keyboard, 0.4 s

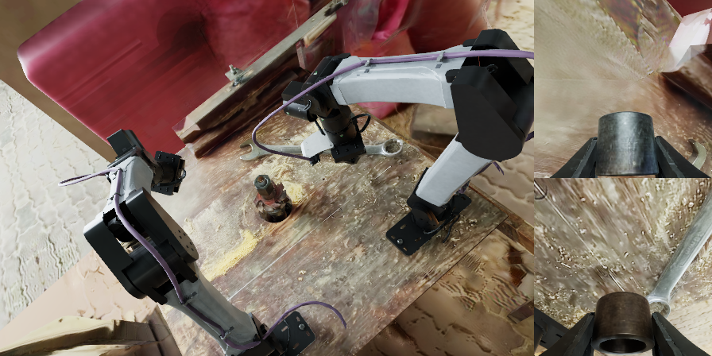R 50 628 395, 20 98 5, -12 -3 99, 35. L -408 658 419, -4 88 48, 34 -44 83, 35. Camera 751, -21 85 48, 97 24 0

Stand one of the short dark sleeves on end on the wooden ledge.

R> d33 f8 w55 k3 e41 x35 L> d28 f3 w10 k8 q13 l16 x35
